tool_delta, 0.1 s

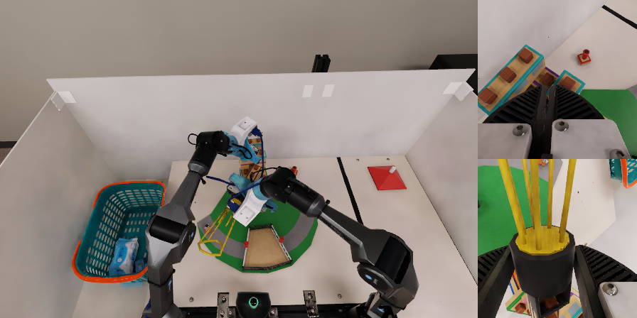R -4 693 399, -39 85 35, -78 -50 38, 54. L 42 666 578, 52 70 49, 68 0 -73, 0. Camera 905, -1 78 63, 100 1 0

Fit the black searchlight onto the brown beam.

R491499500501500499459 L500500500500500500500
